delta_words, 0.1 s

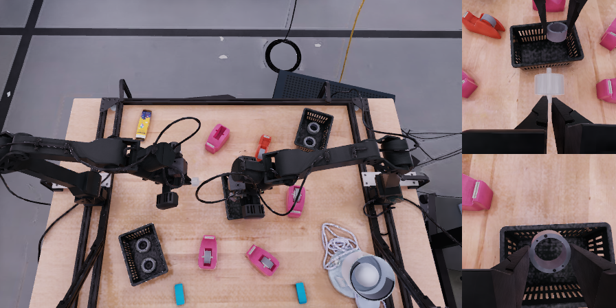R 45 945 281, -46 89 -3, -11 -2 99, 34. L -100 887 299, 64 77 1, 2 0 -100, 3. Camera 1060, 2 92 40, 100 -3 0

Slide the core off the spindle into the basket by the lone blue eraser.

R right 9 down 9 near 2 tipaway 1 ccw 1 tipright 7 close 34 L tipaway 0 close 3
